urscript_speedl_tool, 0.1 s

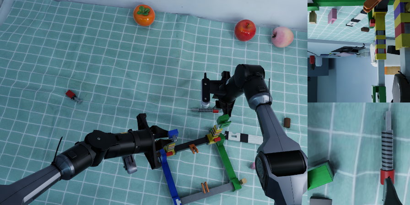R 204 953 439, -17 98 11, 5 -10 99, 31. L 44 830 275, 82 50 26, -29 -3 96, 12. Camera 1022, 0 91 42, 100 0 0

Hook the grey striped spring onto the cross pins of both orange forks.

speedl(in_tool([-0.001, 0.005, -0.008, -0.04, 0.01, -0.02]), a=5) # right
rq_move(174) # right
speedl(in_tool([0.000, 0.000, 0.000, 0.00, 0.00, 0.00]), a=5) # left
rq_move(255) # left
